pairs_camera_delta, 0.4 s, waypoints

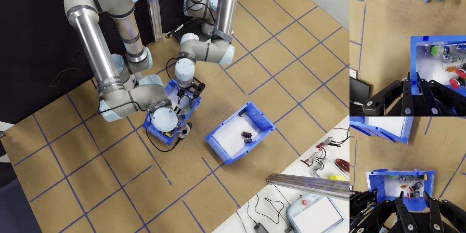R -15 23 838, 6 4 100, -56 83 0, 57. L 65 -149 961, 10 12 99, -56 83 -5, 17. Camera 1048, 0 -26 -96

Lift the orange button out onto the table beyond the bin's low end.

R: position x=-26 y=-17 z=+79 rotation rx=+4.3 ry=+3.2 rz=-10.9 grip=-9 | L: position x=-11 y=+8 z=-33 rotation rx=+5.2 ry=+3.7 rz=-0.9 grip=-17
